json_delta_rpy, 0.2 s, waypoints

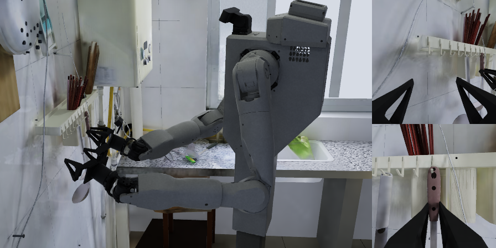R 615 359 499, 81 37 46, 41 -91 1, 20. L 504 599 509, 92 -12 38, -13 -99 0, 89. Camera -289 1618 1078, 34 -88 -34, -93 -36 0

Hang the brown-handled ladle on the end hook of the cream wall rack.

{"right": {"position": {"x": -0.1, "y": 0.0, "z": 1.2}, "grip": 0.48}, "left": {"rotation": {"roll": 0.0, "pitch": 0.0, "yaw": 0.1}}}
